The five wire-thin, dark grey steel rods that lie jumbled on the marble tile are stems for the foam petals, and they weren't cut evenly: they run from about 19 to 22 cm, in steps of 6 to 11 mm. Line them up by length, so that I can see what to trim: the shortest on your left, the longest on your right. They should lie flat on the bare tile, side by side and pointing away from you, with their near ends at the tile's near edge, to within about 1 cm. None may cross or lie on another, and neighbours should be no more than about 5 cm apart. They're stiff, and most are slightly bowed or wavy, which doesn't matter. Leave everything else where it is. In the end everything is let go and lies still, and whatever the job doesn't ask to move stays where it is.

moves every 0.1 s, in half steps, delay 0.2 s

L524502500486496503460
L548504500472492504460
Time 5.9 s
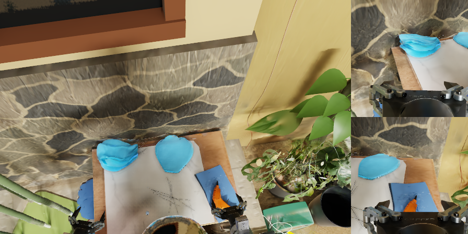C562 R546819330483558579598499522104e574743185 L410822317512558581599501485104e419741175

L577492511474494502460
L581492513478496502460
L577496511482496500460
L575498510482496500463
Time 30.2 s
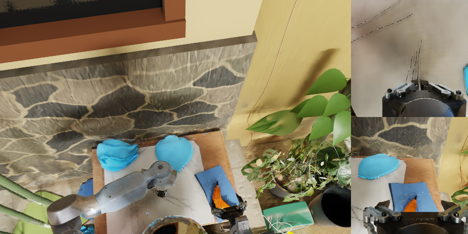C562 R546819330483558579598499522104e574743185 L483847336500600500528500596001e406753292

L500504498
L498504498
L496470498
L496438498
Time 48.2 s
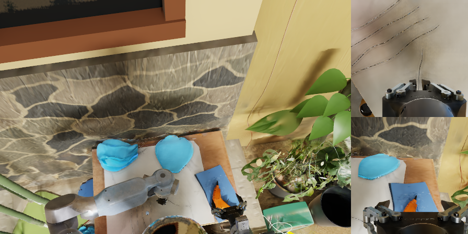C562 R546819330483558579598499522104e574743185 L485846328500600500537500593014e404751292

hold
hold
hold
L500504498498502500487
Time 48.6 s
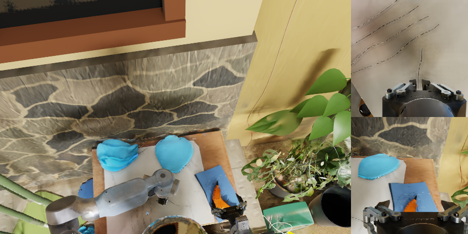C562 R546819330483558579598499522104e574743185 L485847328500600500537500593014e404752292

L500506498498502500487
L498506496500500502493
L498504498
L498504496
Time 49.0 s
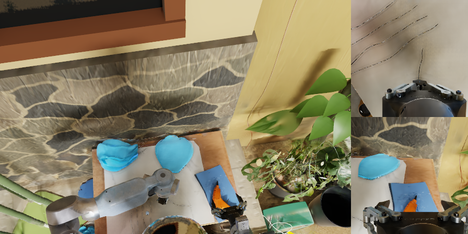C562 R546819330483558579598499522104e574743185 L485847329500600500538500593001e404753292

L498504496
L498470496
L498438496
L501448506
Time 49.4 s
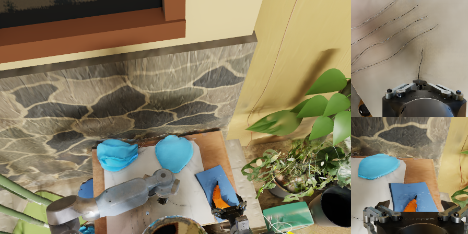C562 R546819330483558579598499522104e574743185 L485846327499600499537501593001e404752292

L501478508
L498496504
L498498502
hold
